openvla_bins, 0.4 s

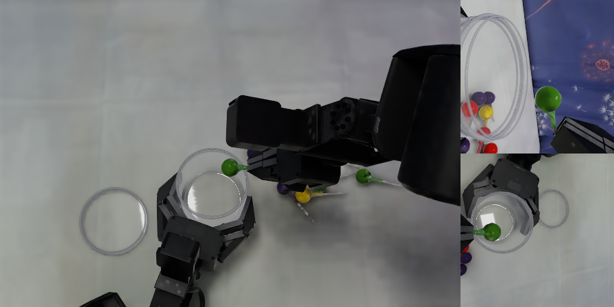R 40 14 726, -49 19 85, 3 -97 24, 2. L -20 42 834, 32 -84 44, 94 31 -9, 99. Camera 862, 0 -29 -96

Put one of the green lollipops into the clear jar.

99 145 129 126 140 123 0 128 128 128 128 128 128 190
